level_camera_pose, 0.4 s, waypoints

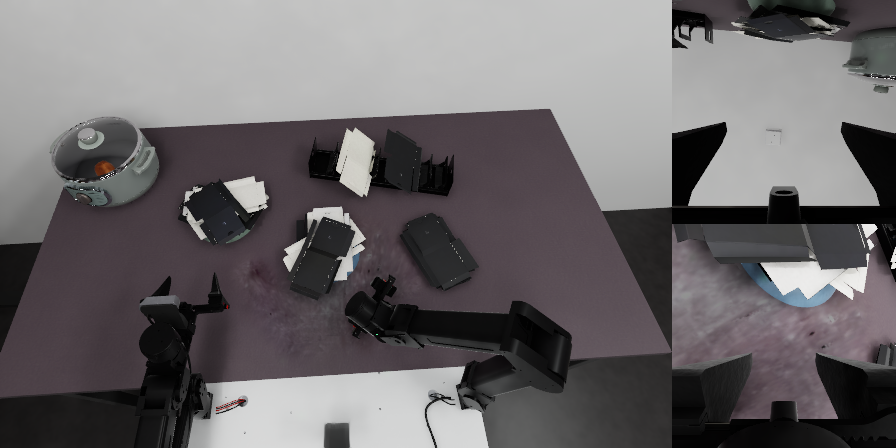R 73 930 340, -15 73 67, 54 -51 67, 59. L -334 803 329, -3 14 99, -100 9 -4, 106. Camera 986, 0 86 51, 100 1 0
R518732335485573567554449567059 L417701332497514599400509496106

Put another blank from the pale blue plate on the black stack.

R492733329500553585523417552059
